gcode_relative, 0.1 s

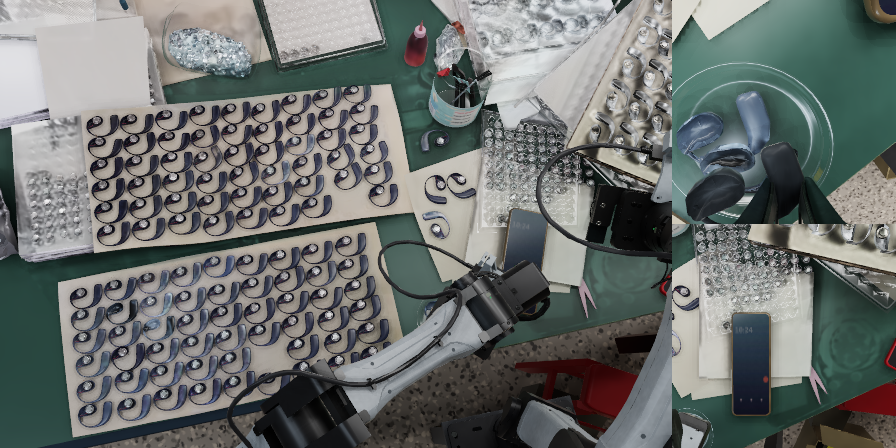R 234 -394 309, 44 -18 -88, -38 -93 0, 98. L 175 -200 47, 7 -7 -100, -69 -72 0, 13. Camera 62 19 1049, 30 -6 -95, -20 -98 0

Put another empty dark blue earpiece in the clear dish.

T2 G91 G1 X-0.3 Y0.3 Z-0.3 A0.4 B0.2 C0.0 S25.7
